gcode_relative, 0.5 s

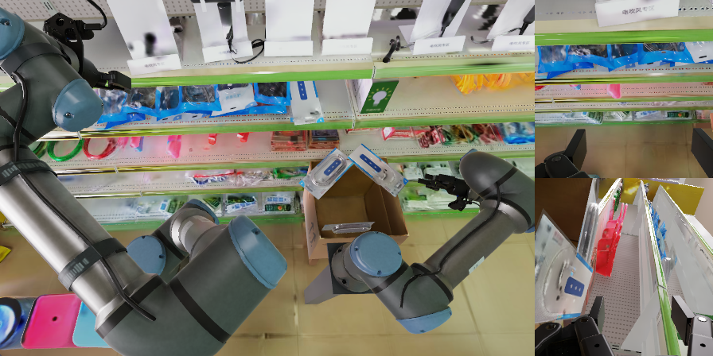R 392 -705 -139, 33 94 0, -17 6 98, 59. L 376 362 444, 51 2 -86, 0 -100 -2, 88. Camera -154 -33 953, 46 1 -89, -2 -100 -2

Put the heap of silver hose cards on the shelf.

T1 G91 G1 X0.3 Y-13.2 Z-24.3 A3.7 B3.1 C-3.1 S59.6
